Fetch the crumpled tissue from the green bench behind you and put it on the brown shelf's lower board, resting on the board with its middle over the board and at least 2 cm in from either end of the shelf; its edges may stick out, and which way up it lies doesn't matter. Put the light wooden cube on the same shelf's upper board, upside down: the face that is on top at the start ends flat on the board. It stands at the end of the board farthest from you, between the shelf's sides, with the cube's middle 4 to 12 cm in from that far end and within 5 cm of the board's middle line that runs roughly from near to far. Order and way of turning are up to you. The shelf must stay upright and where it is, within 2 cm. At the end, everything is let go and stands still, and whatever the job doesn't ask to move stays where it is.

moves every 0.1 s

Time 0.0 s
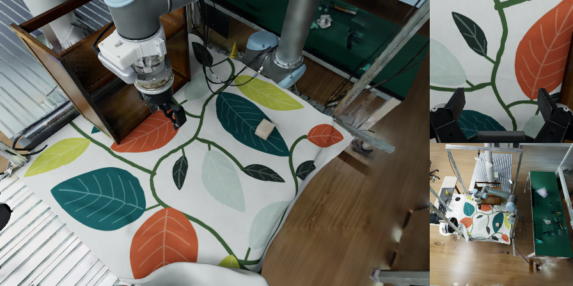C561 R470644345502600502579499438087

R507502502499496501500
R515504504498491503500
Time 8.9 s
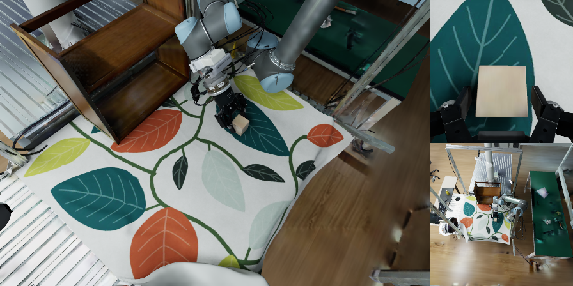C561 R533686369550578461562500579074

hold
hold
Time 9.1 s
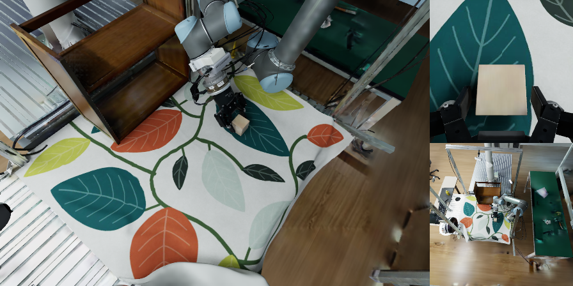C561 R533686369550577461562500578074

hold
hold
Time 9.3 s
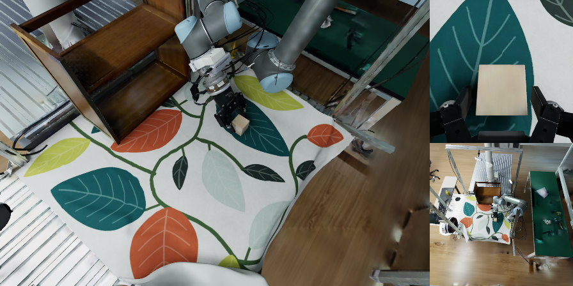C561 R533686369550577461562500578074

R501500499500500500460
R500500499500500500460
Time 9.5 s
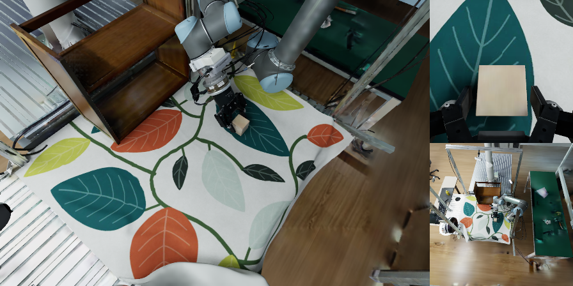C561 R533686369550577461562500578064

R500500500500500500460
R500501500500500500471
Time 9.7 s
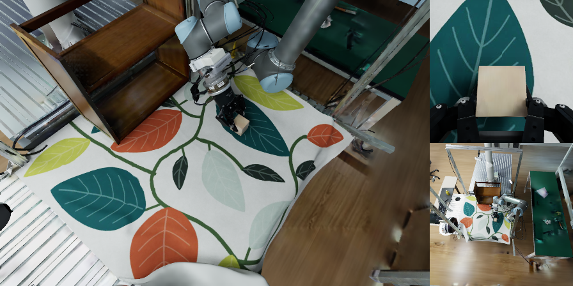C561 R533686369550577460562500578050

R499489501501499501476
R498478501501499502476
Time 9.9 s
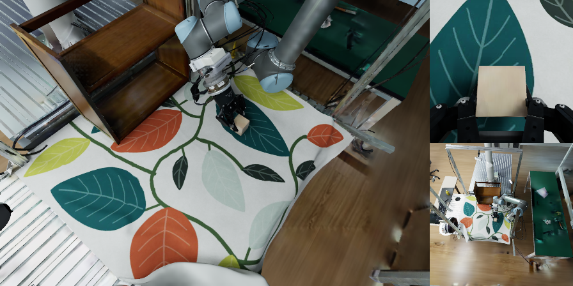C561 R533685369550577461562500579050

R489457505504498506476
R481447507507498510490
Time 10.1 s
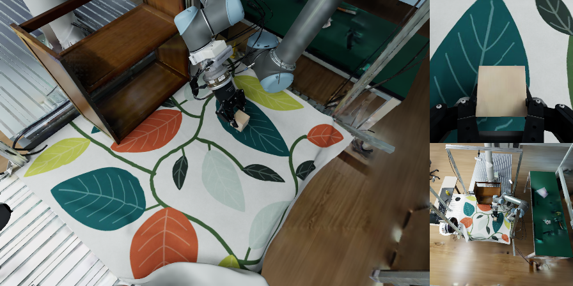C561 R531677370547580463561500579050

R470439510511497515490
R466440512513496518490
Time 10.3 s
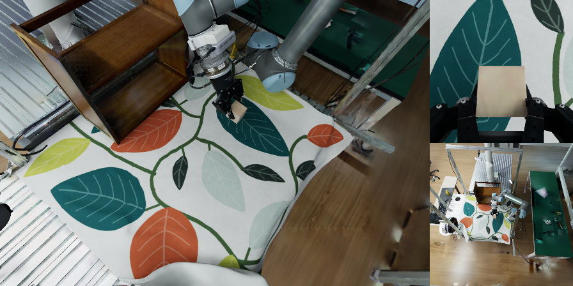C561 R526666371540587470560500580050

R460441513514494520490
R457443513514493521490
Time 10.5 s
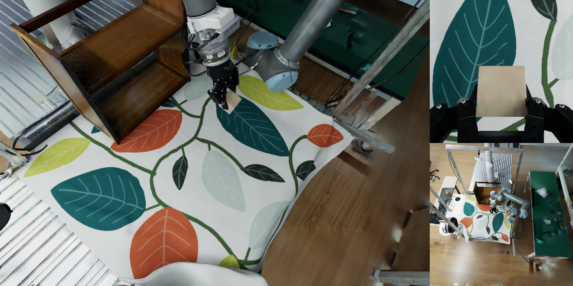C561 R518655374529593480556500583050

R454446511513493521490
R452448510513492521490
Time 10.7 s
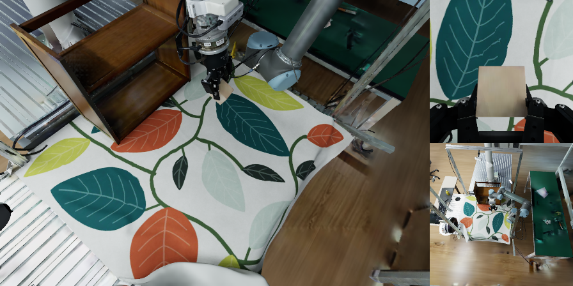C561 R510646376517598489553500585050

R449449508512491520490
R446451507511490520490
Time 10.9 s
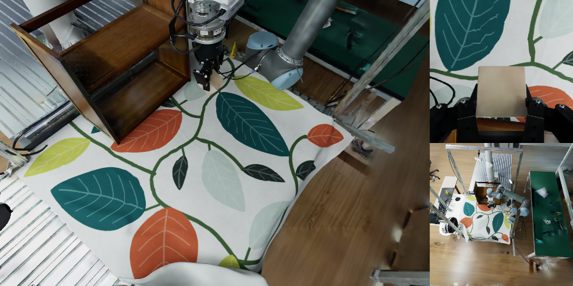C561 R501637377505600497548500588050

R444453505510489520490
R442454503509488520490
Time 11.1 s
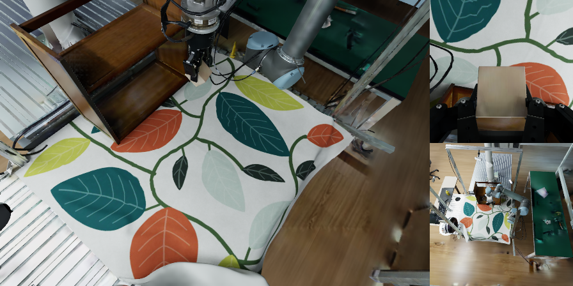C561 R491629378493600503541500591050

R440457501508487520490
R438459501507487519490
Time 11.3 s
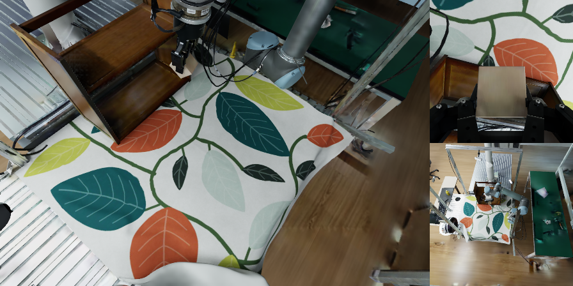C561 R480621379480598507534500594050

R436463501506487520490
R434464501505487520490
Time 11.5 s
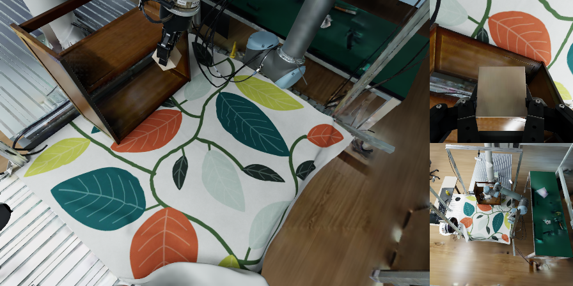C561 R468614379468594509526500597050

R432470501504487521490
R431475501504487521490
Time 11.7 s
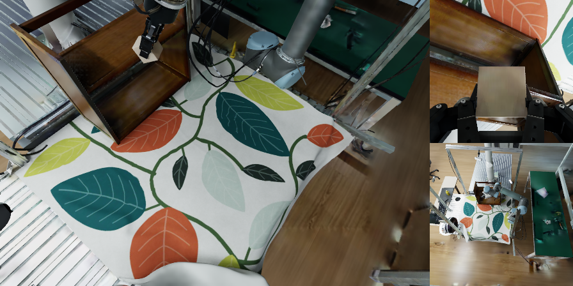C561 R456609379455589508518501598050

R429482502504488522490
R429485502503489523490
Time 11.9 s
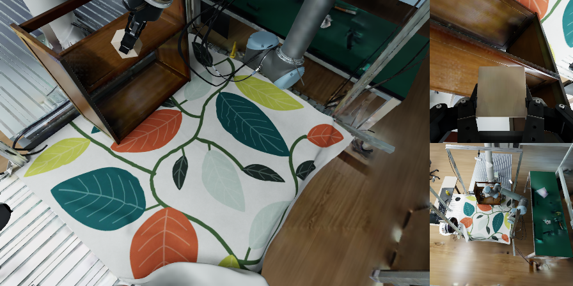C561 R443606379442582506510500599050

R429496503502490522490
R429504503501490521490
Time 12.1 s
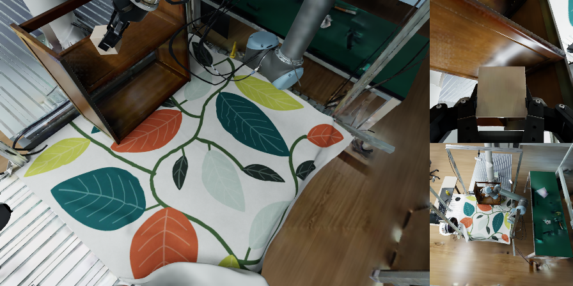C561 R430605379431573502504500600050

R445519502501493515490
R460528501500495511490
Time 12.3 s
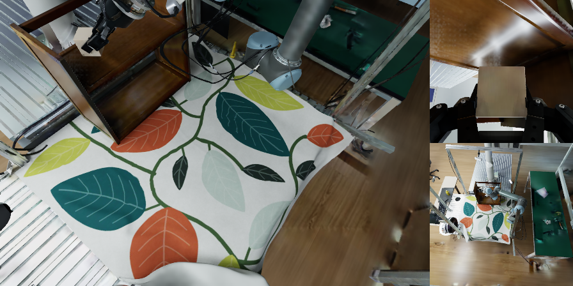C561 R420608380425566499499500600050

R482528500500498504490
R490523501
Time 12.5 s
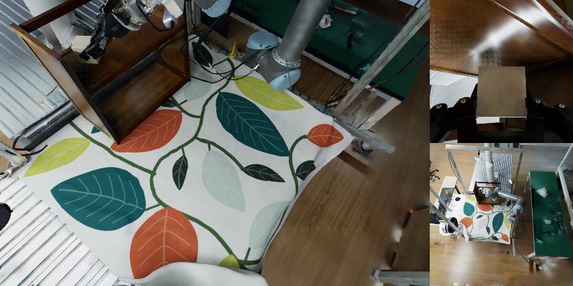C561 R417613380423564498498500600050

R498514500
R498513500
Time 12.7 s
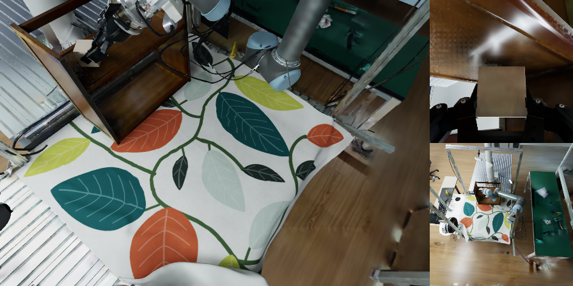C561 R416616380423564498498500600050

R499506500
R499503500
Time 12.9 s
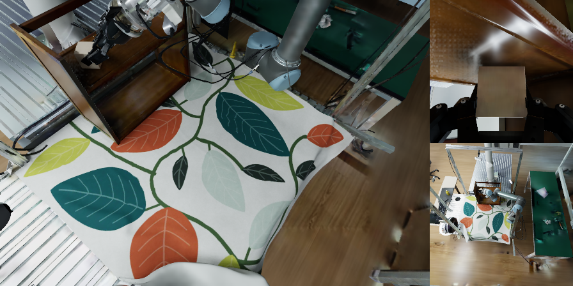C561 R416617380423564498498500600050

hold
hold
